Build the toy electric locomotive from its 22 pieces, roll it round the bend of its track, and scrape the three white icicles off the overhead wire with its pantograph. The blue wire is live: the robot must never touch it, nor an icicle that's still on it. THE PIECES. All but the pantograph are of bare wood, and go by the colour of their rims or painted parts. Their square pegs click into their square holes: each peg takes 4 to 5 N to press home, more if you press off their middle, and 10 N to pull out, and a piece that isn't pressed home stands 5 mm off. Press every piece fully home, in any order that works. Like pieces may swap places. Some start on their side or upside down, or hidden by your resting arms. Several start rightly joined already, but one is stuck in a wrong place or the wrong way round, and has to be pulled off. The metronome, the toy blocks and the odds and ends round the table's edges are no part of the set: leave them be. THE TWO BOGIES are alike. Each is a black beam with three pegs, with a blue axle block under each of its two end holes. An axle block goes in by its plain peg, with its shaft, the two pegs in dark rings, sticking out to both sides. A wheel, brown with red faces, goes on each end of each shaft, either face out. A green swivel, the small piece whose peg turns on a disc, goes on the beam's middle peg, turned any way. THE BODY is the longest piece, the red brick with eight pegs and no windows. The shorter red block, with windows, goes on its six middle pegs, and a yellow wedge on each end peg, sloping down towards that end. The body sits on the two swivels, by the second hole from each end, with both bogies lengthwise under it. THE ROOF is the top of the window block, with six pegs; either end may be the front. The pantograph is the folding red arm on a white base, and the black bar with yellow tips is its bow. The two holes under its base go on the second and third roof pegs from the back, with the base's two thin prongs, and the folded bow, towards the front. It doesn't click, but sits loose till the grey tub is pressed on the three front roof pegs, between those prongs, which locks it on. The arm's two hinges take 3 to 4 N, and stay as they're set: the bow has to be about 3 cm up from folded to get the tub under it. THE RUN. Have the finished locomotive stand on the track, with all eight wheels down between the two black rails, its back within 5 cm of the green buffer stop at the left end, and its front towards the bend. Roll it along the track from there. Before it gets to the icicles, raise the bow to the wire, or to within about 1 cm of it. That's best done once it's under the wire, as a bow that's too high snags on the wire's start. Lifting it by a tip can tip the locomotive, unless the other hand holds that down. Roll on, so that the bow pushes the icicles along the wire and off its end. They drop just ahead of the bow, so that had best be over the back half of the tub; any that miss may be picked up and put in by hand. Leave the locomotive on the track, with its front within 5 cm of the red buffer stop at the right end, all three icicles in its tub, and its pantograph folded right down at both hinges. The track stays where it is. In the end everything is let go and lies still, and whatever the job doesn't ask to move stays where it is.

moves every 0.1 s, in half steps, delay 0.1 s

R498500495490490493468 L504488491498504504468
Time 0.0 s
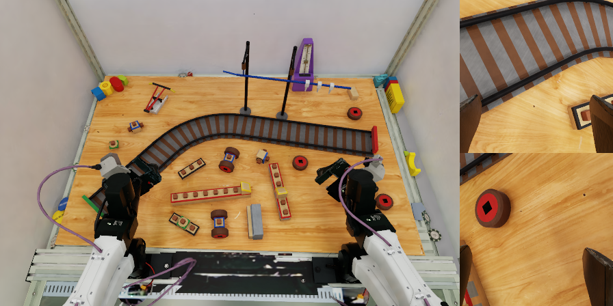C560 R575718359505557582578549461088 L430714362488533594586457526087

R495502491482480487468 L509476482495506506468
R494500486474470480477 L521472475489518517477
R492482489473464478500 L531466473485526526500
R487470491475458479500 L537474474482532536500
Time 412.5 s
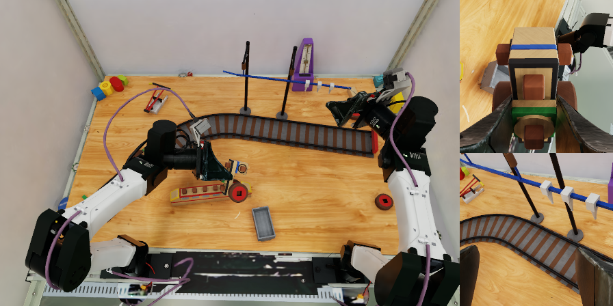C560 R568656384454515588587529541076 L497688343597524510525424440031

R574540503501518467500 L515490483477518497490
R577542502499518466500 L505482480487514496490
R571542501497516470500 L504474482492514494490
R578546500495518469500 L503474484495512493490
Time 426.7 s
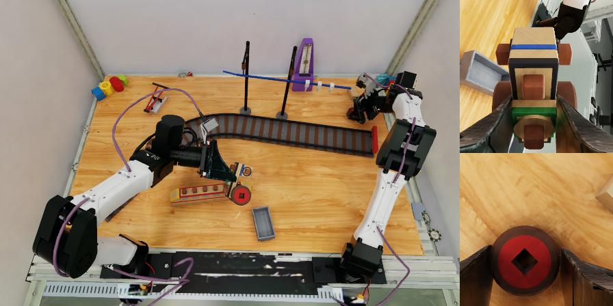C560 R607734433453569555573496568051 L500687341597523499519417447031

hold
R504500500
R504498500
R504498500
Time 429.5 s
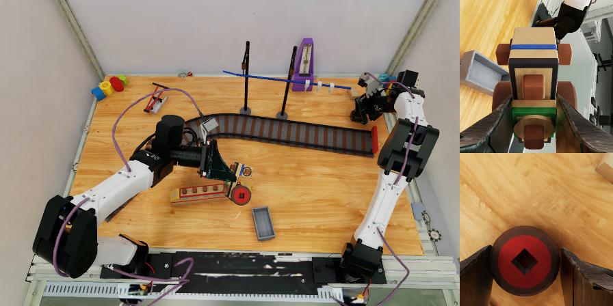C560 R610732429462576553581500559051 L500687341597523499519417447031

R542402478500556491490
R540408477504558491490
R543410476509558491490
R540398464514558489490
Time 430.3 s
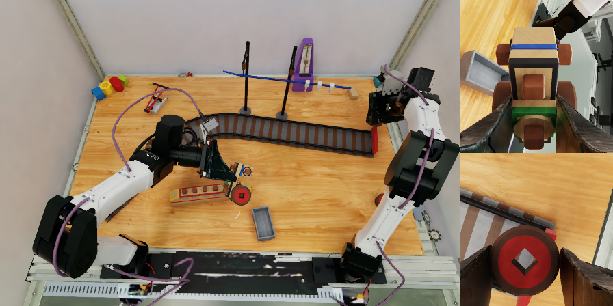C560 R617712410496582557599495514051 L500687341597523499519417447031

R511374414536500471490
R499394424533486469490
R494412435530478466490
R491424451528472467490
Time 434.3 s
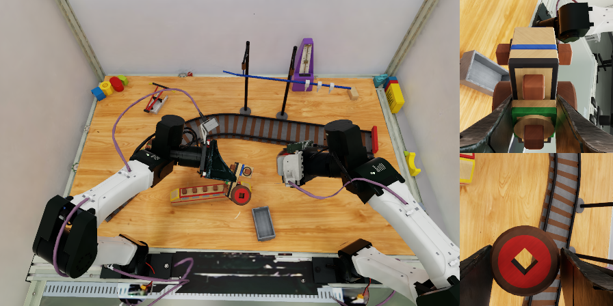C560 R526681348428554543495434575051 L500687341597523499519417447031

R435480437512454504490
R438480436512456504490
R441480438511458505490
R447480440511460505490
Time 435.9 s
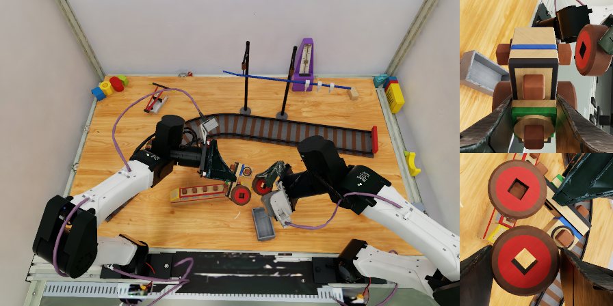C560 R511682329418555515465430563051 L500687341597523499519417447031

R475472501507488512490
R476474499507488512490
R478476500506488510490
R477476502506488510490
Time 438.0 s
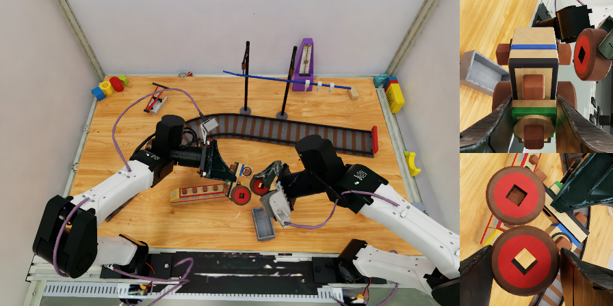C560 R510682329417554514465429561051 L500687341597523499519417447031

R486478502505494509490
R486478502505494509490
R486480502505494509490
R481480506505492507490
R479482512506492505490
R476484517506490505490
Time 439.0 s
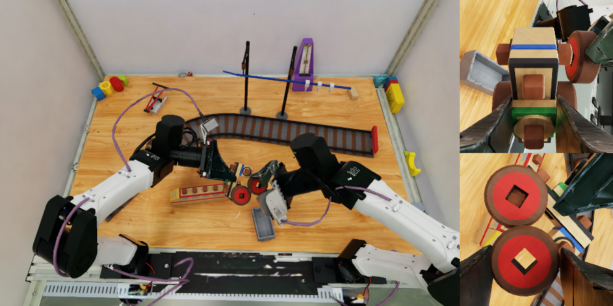C560 R508684330418555512462430560051 L500687341597524499520418447031

R479470521510492507490
R481474515507494508490
R483474512507494508490
R485474508505494507490
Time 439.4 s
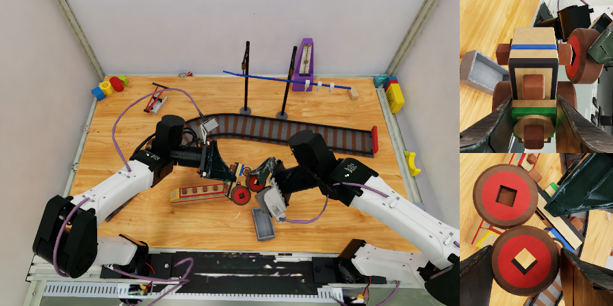C560 R507683332417555512461429558051 L500688341597524500520418447031

R485474508505494507490
R485474508505494507490
R485476508505496507490
R487476509505496509490
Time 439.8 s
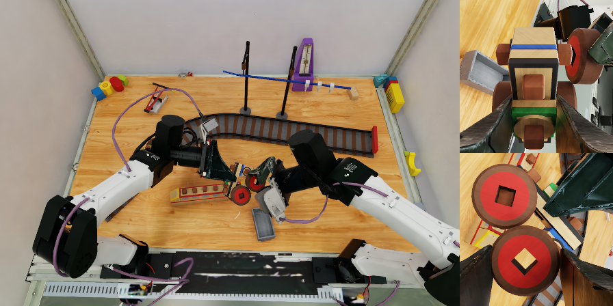C560 R507683332417555512461429558051 L500688341597524500520418447031

R487476509505496509490
R487476509505496507490
R486476506505496507490
R486476506505494507490
R486476506505496507490
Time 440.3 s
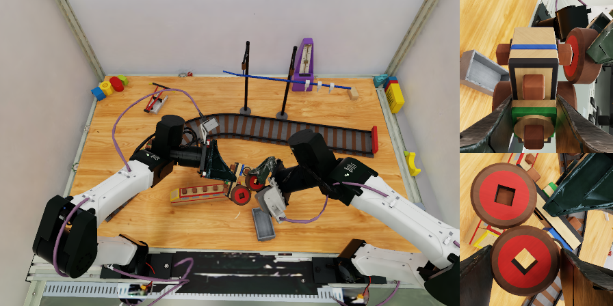C560 R507683332417555512461428558051 L500687341597523499519417448031

R488476507505496507490
R486476506504496506490
R488476507505496507490
R488476507505496507490
R488476507505496507490
R486478506504496506490
R486476506504496506490
R488478507504496506490
R488478505505496507490
R489476504505496507490
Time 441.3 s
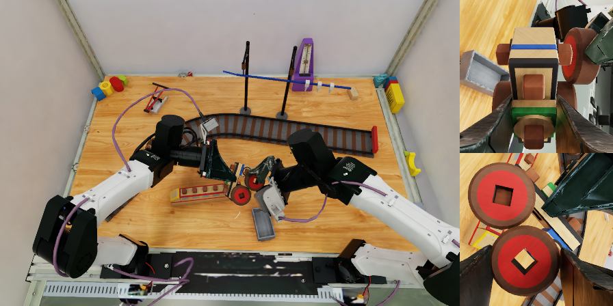C560 R507683332417555512461429558051 L500687341597523499519417447031

R489478504505496507490
R489476504505496507490
R489478504505496507490
R490476506505496507490
R492476507505496509490
R492476507505496509490
R490476506505496509490
R490478506505496507490
R489476504505496507490
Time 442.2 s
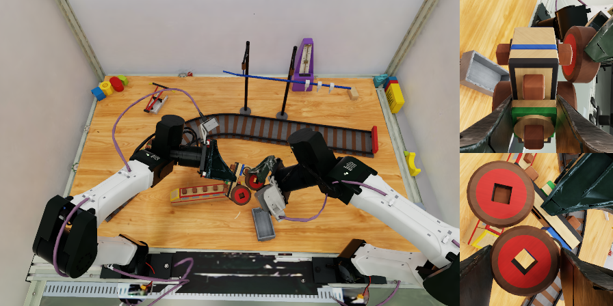C560 R507683333417555512461428558051 L500687341597523499519417447031

R489478504505496507490
R489478504505496507490
R488478505505496507490
R488478505505496507490
R489478504505496507490
R489478504505496507490
R489478504505496507490
R488478505505496507490
R489478504505496507490
R491478505505496507490
R491478505504496506490
R491480505504496506490
R491480505504496506490
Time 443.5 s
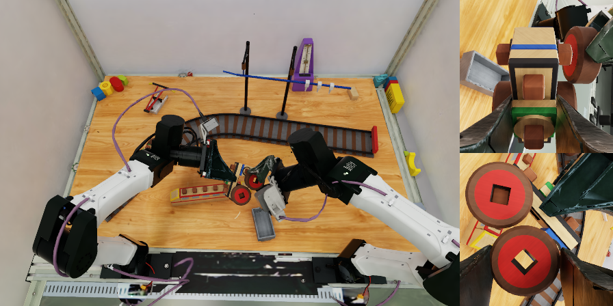C560 R507683333417554511461428558051 L500687341597523499519417447031

R491480505504498506490
R493478505504498506490
R493478505504498506490
R493478505504498506490
R493480505504498506490
R493480505504498506490
R494480504505498504490
R494484504
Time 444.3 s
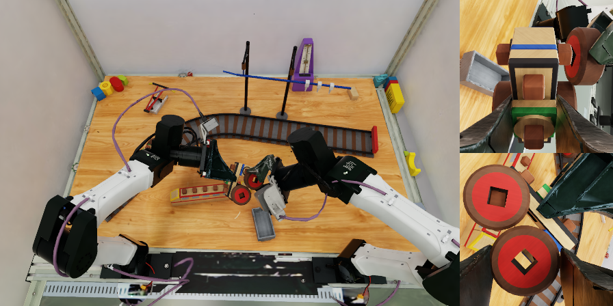C560 R506682333416554511461428557051 L500687341597523499519417447031

R496484505
R496488503
R496490503
R496490503
R494492508
R491494513501498503490
R490494515
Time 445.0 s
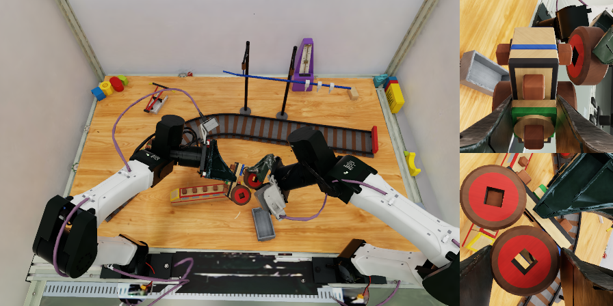C560 R506682333416553511461427557051 L500687341597523499519417447031

R489496517
R488494514501498503490
R488492514
R490490511
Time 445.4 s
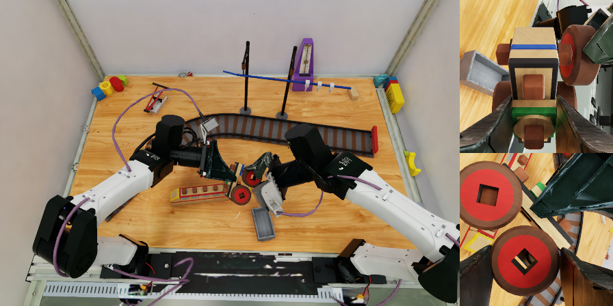C560 R505683335416554510461428558051 L500687341597524500520417447031

R494492508
R496492507
R497492505 L501496498
R497492505 L501496498
R497492505 L501496498
R497492505 L501496498
R497494505 L501496498
R497494505 L501498498
R496494503
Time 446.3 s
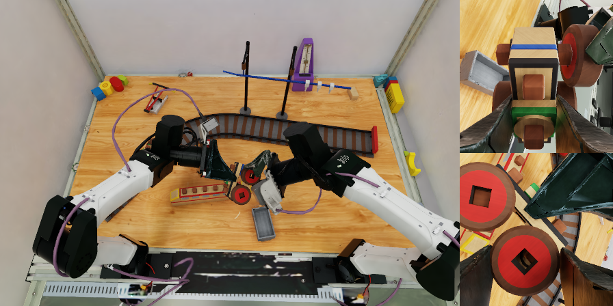C560 R504682336416553510461428557051 L500688341597524500520417448031

R496496503
R496496503
R497496501
R497496501
R499496502
R499496502
R497496501
R499496502
R499496502
R499496502
R499496502
R499498502
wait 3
R497496505
R496492509504500502490
R493490510
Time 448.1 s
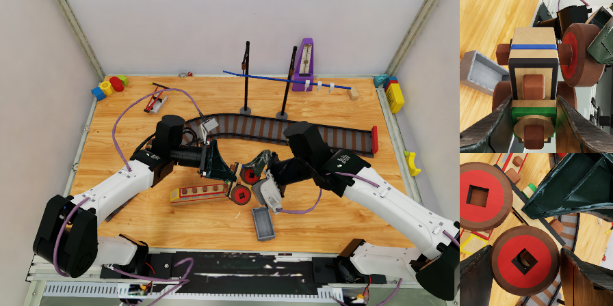C560 R504682336416553510461427557051 L500687341597523499520417447031

R492492512
R492494512
R494494513
R496492509
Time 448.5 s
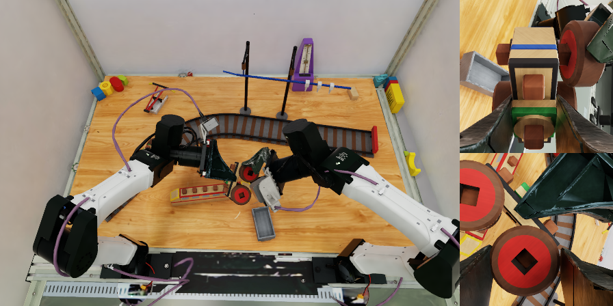C560 R503681337415552510462427556051 L500687341597523499519417447031

R497492505
R496496507
R496498507
R496496509496500498490
R493498510492502494490
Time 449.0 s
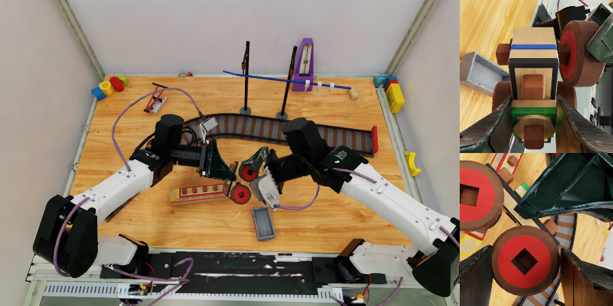C560 R503681338416553510461428557051 L499687341597523499519417447031

R494498508492502494490
R495496506 L502500496
R496494505 L500500496
R496494505 L502500496
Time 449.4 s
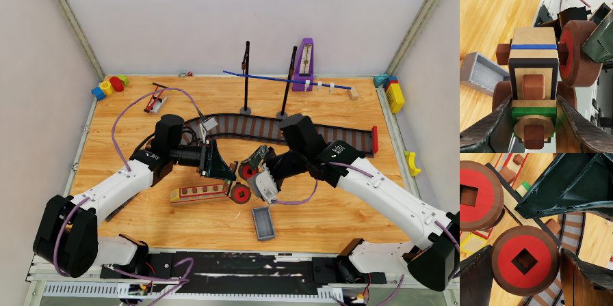C560 R503681338417556508459431560051 L499687342597523500520418447031

R496494505 L502500496
R496494505 L500500496
R496494505 L500500496
R496494505 L500500496
R496494505 L502500496
R496492505 L502500496
R496494505 L502500496
R496494505 L502500496
R497494505 L502500496
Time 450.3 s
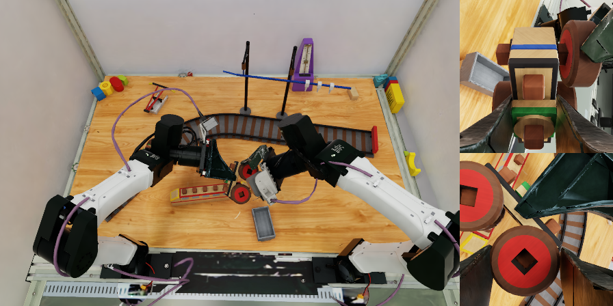C560 R503681338418556507459432561051 L499687342597523500520418447031

R497494505 L500500496
R497494505 L502500496
R496494505 L502500496
R496494505 L500500496
R497494505 L500500496
R497494505 L502500496
R497494505 L502500496
R497494505 L500500496
R497494505 L500500496
R497494505 L502500496
R497494505 L502500496
R497494505 L502500496
R497494505498500499490 L500500496
R498496504495500497490 L500500496
R499498502489502495490 L502500496
R498498499487500494490 L502498496
R498500499486500493490 L502500496
R499500497486500493490 L502500496
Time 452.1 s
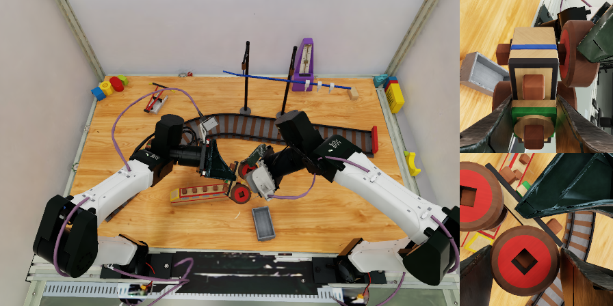C560 R503681339420560505457437565051 L499687342597523500520417447031

R499500497488500496490 L500500496
R500500496494500499490 L500500496
R503510499495500497490 L503490490501506498490
R506520505496502494490 L504478482504510493490
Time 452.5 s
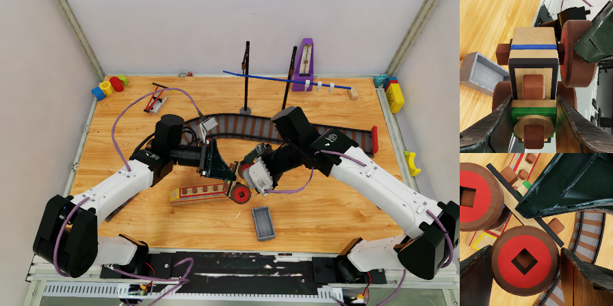C560 R503681339422562503456441568051 L499687342597523500520417447031

R506520505496502494490 L503478484504510493490
R509526509495504491490 L506472478505514489490
R511532510496506489490 L506466474506516487490
R514536512496506489490 L507460472507518486490
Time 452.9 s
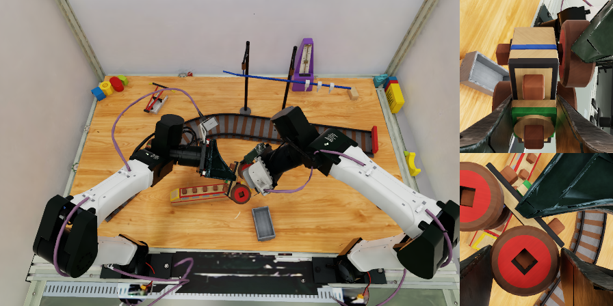C560 R502682339422563503455442568051 L499687342597524500520417448031

R514534512496506489490 L507460472507518486490
R515538514497508487490 L506454470510520485490
R517542515498508486490 L507450468511522483490
R518546518496510485490 L506446465512524481490
R520550519497510483490 L508442461512526479490
R520550519497510483490 L508442461512526479490
R520550519497510483490 L508442461512526479490
R518550518497510483490 L508442461512526479490
R518550518497510483490 L508442461512526479490
R520550519497510483490 L508442461512526479490
R520548519497510483490 L508442461512526479490
R518550518497510483490 L507442463512526479490
R520550519497510483490 L508442461512526479490
R515538514497508487490 L506454470508520484490
R511530510497506492490 L505464476506516487490
R508524506498504495490 L503470481505514489490
R508524506498504495490 L503472481505512489490
R506520505 L503478486504510491490
R505516504499502497490 L502482487503508495490
R504510502 L502488492502506496490
R502506501500500500490 L501492494501504498490
R500502500499498502490 L499498497500502500490
R499500497 L500500500500500500490
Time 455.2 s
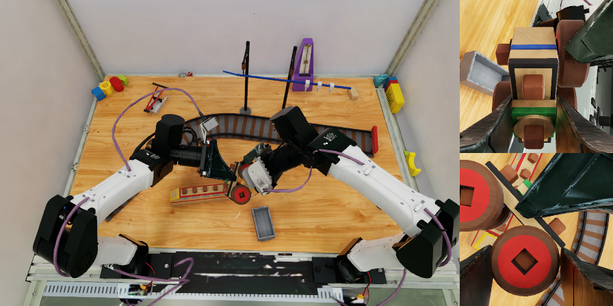C560 R502682339422563502455443569051 L500687341597524500520417448031

R499500497501498503522
R499500497499498502522
R499500497499498502519
R504506491 L496500505
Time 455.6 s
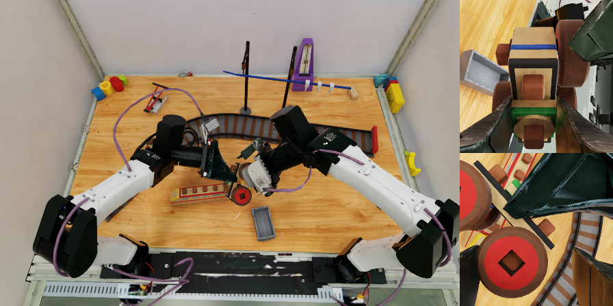C560 R502681340421562503456441567071 L500687340597524498519417447031

R504508491 L495500506
R504508491 L496500505
R504508491 L495500506
R504508491 L496500505
R504508491 L495500506
R504508491 L495500506
R504508491 L496500505
R504506491 L495500506
R506508492 L495500506
R506508492 L495502506
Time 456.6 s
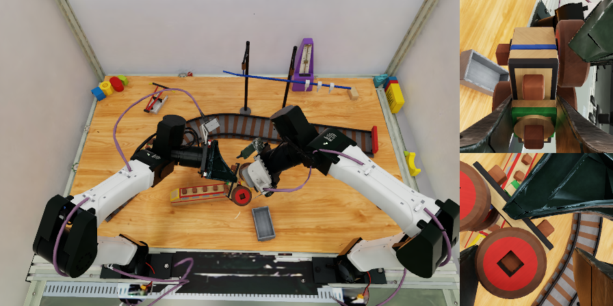C560 R502681340421561503456441567072 L500687340597524498519417447031

R505508494 L495500506
R505508494 L496502507
R505508494 L495502506
R505508494 L495502506
R505508494 L496502507
R505508494 L496502507
R505508494 L496502507
R505508494 L495502506
R504508495 L495502506
